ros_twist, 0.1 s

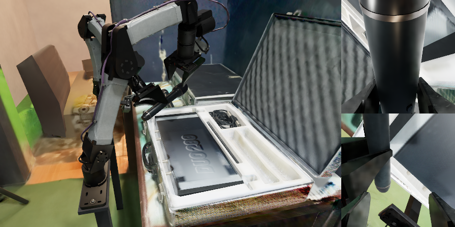R 307 -72 246, 7 39 -92, 62 -73 -27, 57. L 256 -28 131, 53 -51 -68, -25 67 -70, 35. Camera 123 -841 529, 18 86 -47, 98 -20 0

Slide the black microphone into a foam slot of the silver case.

right_twist: {linear: {x: -0.002, y: 0.001, z: -0.003}, angular: {x: 0.00, y: 0.00, z: 0.00}}
right_gripper: {position: 0.056}
left_twist: {linear: {x: -0.006, y: -0.016, z: -0.036}, angular: {x: 0.08, y: 0.06, z: -0.01}}
left_gripper: {position: 0.018}
